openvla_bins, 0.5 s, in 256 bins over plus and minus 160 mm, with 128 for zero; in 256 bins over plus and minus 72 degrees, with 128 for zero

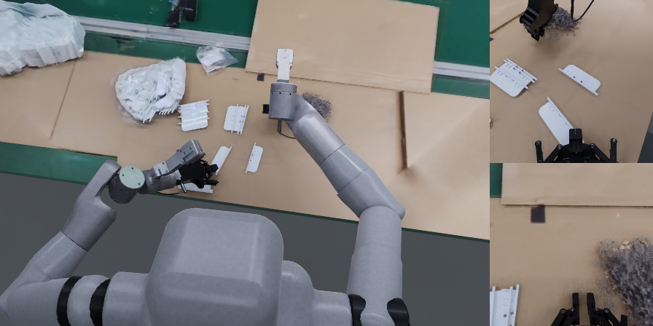R 94 -145 1276, 4 -4 100, 100 9 -3, 11. L -85 14 1213, 74 -15 65, 43 85 -30, 0. Camera 1175, 0 -34 -94

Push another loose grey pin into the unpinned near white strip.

130 126 136 125 129 132 41 128 128 128 128 128 128 0
